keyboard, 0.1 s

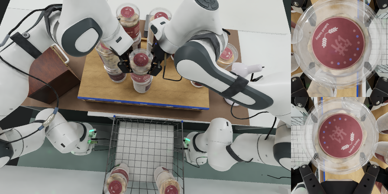R 42 579 312, -33 94 -1, 9 4 100, 86. L -35 577 318, 34 94 -6, -6 -4 -100, 85. Camera 970, 4 96 27, 100 -4 0

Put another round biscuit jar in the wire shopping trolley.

R> a1 s14 x9 L> a1 s13 x10
